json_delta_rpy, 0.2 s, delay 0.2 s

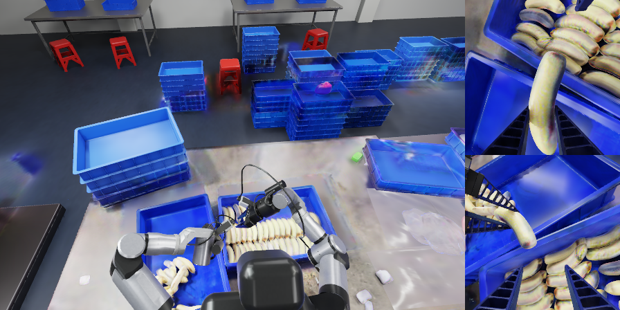R 463 13 196, 5 75 -66, 94 -26 -23, 53. L 423 128 168, 57 -15 -81, -74 -52 -43, 32. Camera -111 71 1253, 70 -4 -71, -7 -100 -1

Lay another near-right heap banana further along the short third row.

{"right": {"position": {"x": -4.2, "y": 4.4, "z": 2.4}, "rotation": {"roll": -0.1, "pitch": 0.0, "yaw": 2.2}, "grip": 0.53}, "left": {"position": {"x": 2.6, "y": -3.8, "z": 0.3}, "rotation": {"roll": 0.0, "pitch": 0.3, "yaw": -3.2}, "grip": 0.14}}
